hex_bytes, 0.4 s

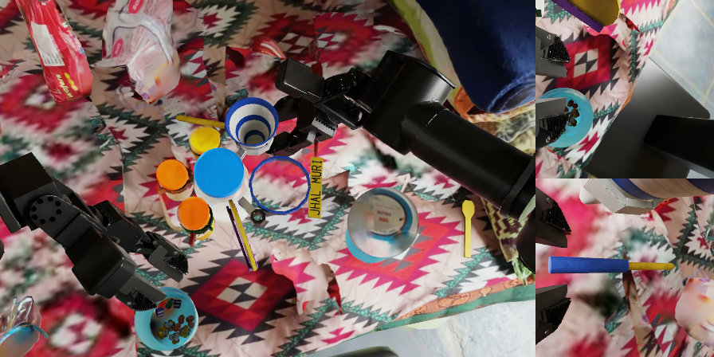R 4 853 416, -63 77 11, 18 0 98, 43. L -144 697 100, 44 85 -28, -67 10 -74, 24. Camera 865, 0 94 35, 100 0 0

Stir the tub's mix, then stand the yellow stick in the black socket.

8008008008008008007DA7A3911874880876746B46
